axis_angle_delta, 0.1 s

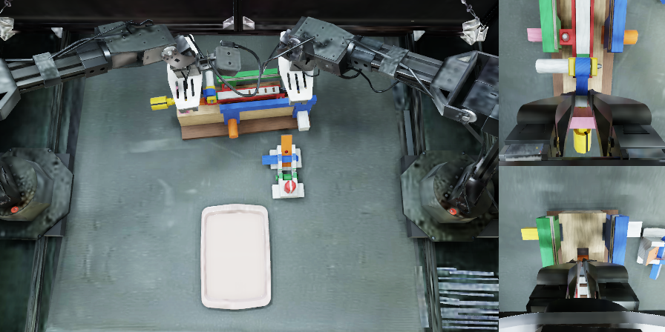R 228 -110 105, 0 0 -100, -100 -10 0, 0. L 204 91 125, 2 -16 -99, -99 -12 0, 12. Camera -180 -17 993, 25 -1 -97, 1 -100 1

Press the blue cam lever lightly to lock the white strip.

left position: -0.1 -0.2 0.3; rotation: 1.00 0.10 0.00 6.6; gripper: 0.0
